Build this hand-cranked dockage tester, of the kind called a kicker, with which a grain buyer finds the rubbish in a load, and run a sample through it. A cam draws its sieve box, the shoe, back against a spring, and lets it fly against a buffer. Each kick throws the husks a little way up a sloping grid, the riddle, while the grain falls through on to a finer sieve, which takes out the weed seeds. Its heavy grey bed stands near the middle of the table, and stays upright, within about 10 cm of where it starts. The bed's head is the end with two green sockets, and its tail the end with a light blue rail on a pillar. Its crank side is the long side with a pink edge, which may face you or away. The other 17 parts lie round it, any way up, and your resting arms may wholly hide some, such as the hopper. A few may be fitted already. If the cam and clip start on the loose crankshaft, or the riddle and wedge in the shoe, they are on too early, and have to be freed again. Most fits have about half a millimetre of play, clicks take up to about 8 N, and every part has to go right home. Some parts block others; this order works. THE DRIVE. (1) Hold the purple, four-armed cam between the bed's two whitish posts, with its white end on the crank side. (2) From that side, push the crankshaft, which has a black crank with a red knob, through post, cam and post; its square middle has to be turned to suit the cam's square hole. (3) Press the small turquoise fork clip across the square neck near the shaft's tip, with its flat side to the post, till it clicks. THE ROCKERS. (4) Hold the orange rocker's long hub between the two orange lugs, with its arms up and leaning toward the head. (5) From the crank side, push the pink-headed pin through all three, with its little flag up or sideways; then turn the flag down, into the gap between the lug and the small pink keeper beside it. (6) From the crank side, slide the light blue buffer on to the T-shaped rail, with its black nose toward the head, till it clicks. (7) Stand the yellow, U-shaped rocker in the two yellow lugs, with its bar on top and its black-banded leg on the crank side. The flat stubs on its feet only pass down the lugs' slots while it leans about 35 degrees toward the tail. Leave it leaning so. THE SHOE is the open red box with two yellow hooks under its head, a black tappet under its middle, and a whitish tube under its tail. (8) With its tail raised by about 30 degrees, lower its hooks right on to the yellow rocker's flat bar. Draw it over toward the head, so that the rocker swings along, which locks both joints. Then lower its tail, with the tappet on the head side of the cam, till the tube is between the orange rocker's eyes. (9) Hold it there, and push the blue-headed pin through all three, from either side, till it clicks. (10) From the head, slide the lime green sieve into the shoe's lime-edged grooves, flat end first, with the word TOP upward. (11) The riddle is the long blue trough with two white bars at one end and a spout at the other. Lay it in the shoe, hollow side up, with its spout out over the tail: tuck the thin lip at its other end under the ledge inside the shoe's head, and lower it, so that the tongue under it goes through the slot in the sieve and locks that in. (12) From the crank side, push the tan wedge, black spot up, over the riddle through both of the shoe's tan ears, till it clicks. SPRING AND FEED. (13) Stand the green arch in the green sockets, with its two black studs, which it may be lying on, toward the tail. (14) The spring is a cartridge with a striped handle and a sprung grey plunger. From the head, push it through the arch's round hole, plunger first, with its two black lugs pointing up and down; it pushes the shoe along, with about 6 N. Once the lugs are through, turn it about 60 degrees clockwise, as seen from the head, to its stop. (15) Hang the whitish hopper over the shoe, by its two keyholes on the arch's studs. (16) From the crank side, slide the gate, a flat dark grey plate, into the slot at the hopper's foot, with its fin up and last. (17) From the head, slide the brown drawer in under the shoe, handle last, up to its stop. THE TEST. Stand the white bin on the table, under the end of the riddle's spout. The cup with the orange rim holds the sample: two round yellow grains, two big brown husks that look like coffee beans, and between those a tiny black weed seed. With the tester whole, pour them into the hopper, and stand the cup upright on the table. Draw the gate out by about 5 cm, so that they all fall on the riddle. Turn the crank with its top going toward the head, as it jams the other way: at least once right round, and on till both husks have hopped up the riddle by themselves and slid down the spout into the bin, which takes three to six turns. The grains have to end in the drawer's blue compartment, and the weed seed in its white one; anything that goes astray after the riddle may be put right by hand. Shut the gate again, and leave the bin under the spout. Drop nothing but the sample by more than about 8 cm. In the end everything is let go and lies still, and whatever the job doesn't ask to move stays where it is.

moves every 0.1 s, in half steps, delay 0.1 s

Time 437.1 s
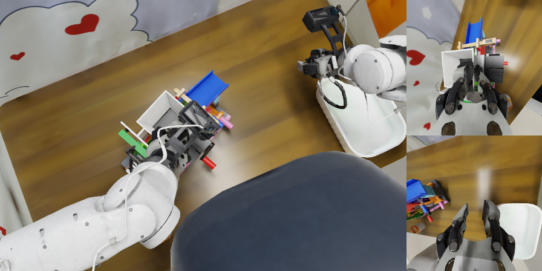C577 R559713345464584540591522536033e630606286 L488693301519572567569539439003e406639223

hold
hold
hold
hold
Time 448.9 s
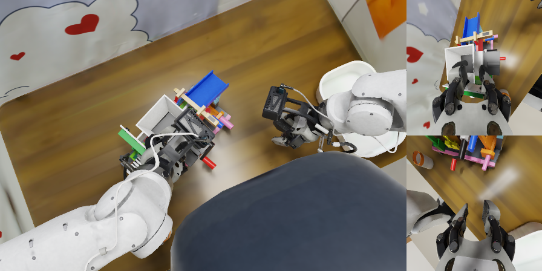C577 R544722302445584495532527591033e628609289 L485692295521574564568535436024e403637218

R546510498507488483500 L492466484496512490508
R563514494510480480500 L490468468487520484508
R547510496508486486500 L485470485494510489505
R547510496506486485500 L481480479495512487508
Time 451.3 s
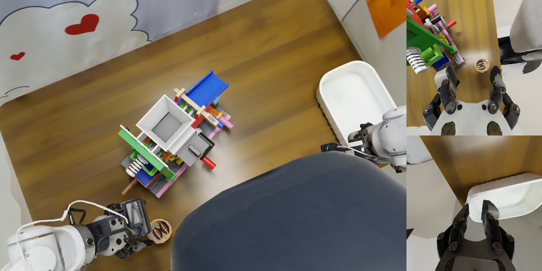C577 R598733298503599510479491597029e614593292 L469715254563574525531506405075e399632174

R534508490502492490500e480504516 L496542483498506499500
R532506492502492490500e480506516 L499542487496508498500
R538506496505490487500 L499548491497512497500
R539508490503490488500 L498550488495510496500
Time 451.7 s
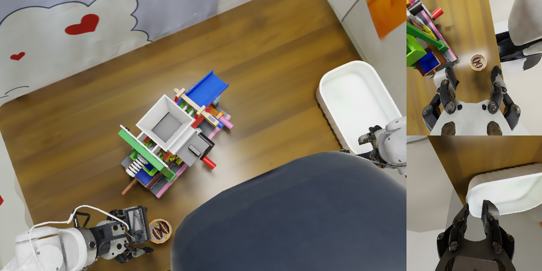C577 R607735298512598516469488594029e610594295 L468727249565573518523504403078e399636178

R530508491504492491500 L499540493496508498500
R524506495503494493500 L500530496498506499500
R518504492500496494500 L501522498499506497500
R517502496502496494500 L501520498498506499500
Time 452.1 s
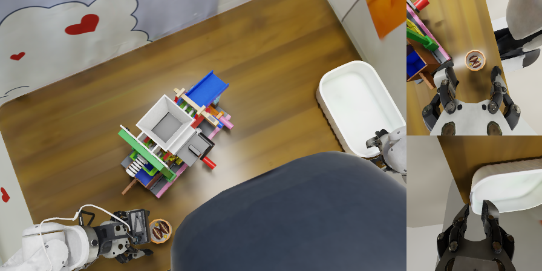C577 R612736297516597519464488592029e609597297 L468734248567573514518501402078e399639182

R514502497 L501518498498504499500
R515504495500498496500 L503516499499504497500
R513502499500496496500 L501516498498504499500e499502523
R513502501502496496500 L502514501498504499500e499500523
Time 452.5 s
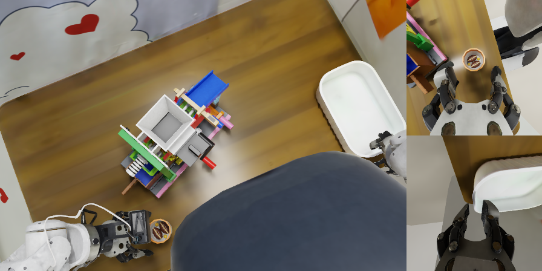C577 R614736297519596520461488591029e608598298 L468738247569572510515500401078e399642185

R513502501 L500512504501504498500
R510502498 L498508504
R504502500
hold
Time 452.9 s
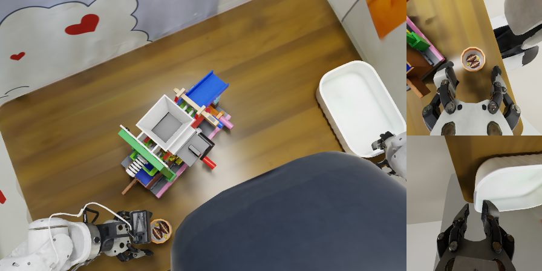C577 R616737297519596521459488591029e608598299 L468741247569572509513499401078e399642188

hold
hold
hold
hold
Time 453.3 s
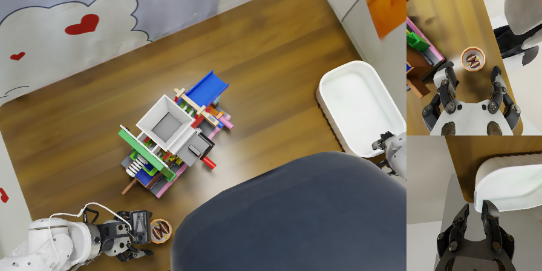C577 R616737297520596521459488591029e608599299 L468741247569572509513499401078e399642188

hold
hold
hold
hold
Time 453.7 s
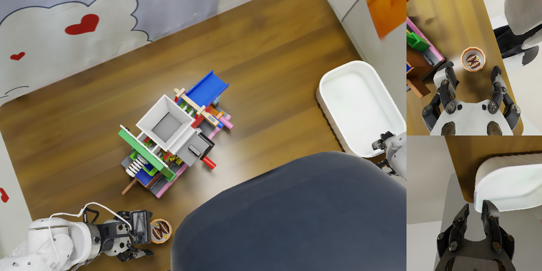C577 R616737297520596521459488591029e608599299 L468741247569571509513499401078e399642188

hold
hold
hold
hold
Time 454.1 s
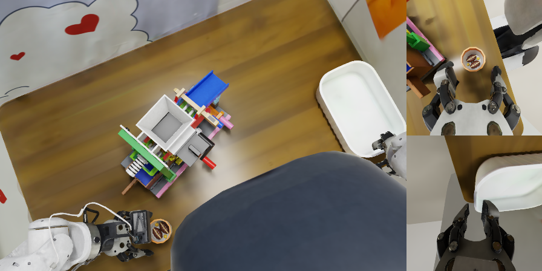C577 R616737297520596521459488591029e608599299 L468741247569571509513499401078e399642188

hold
hold
hold
hold
hold
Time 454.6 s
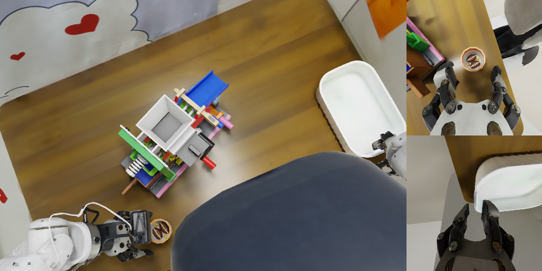C577 R616737297520596521459488591029e608599299 L468741247569571509513499401078e399642188

hold
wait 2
R507514505503498499500 L514514502
R510524508 L526526504499502502500
R508526506501498498500 L529526499
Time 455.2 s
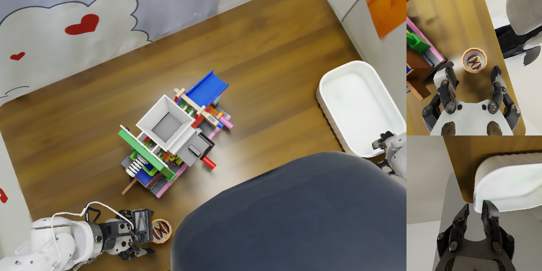C577 R617738298520595523459487590029e609600300 L469742248569572509513500401078e399643189

R505516504 L516516498
R502514501 L512514496
R501514503 L513514499
R502514505 L514514497
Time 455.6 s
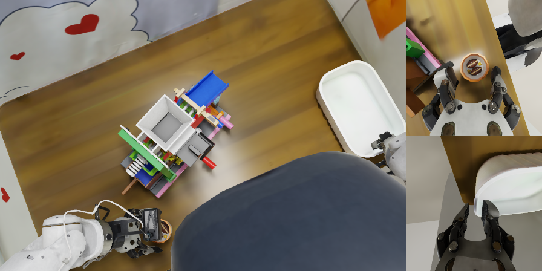C577 R618742298521595523458487590029e610604301 L473745248569572508512500401078e400646192

R502512505 L512514498
R501512503 L510512498
R501512503 L510512496
R501512503 L510512498
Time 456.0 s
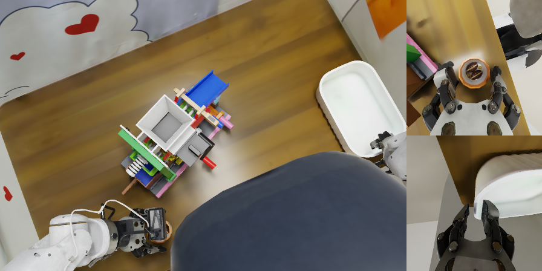C577 R619745299520595523458487590029e611607301 L475748249569572508512500401078e400648194

R501508503 L508510497
L503504497
L502502496
R498500499502500501472 L502502496500498500460
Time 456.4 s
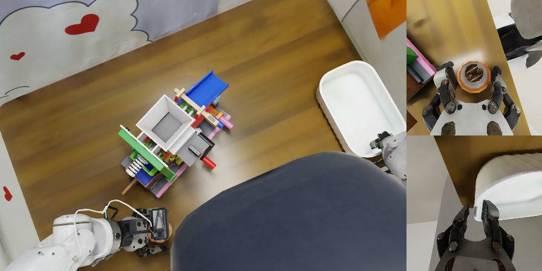C577 R619746299521595523458487590029e612609302 L476749248569572508512500401078e401649195

R498500499502500501472 L502502496500498500460
R499500497500500500485 L502500496498500499460
R498500499500500500494 L500500496498500499460
R498500499500500500494 L498500499500500500460
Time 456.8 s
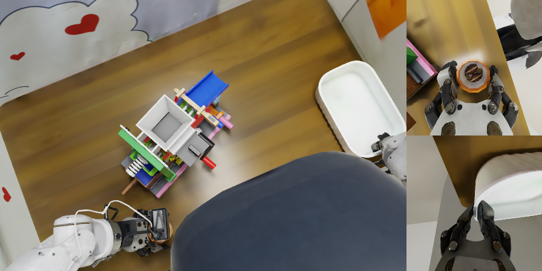C577 R619746299520595524458487590007e612608302 L477749248569572508512500401066e401649194

R498500499500500500494
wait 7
R497482503 L501480503
R492466503 L502460505499498502490
R473462517500496500494 L514438514497494497490
R457466525500492500494 L520428524498490495490
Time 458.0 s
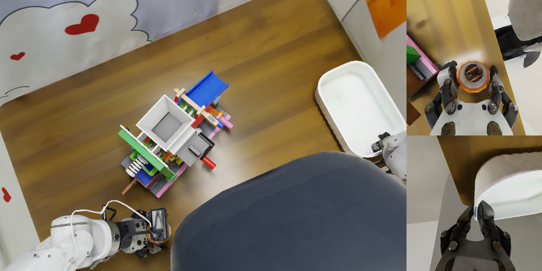C577 R617742299521595523458488590007e610605301 L477745248568573508514498401066e400647193

R458476528503492503494 L517440522499492497490
R453484530504492502494 L521442522497490497490
R441488532503490499494 L526436526493488495490
R429490535502488501494 L529432529495488496490
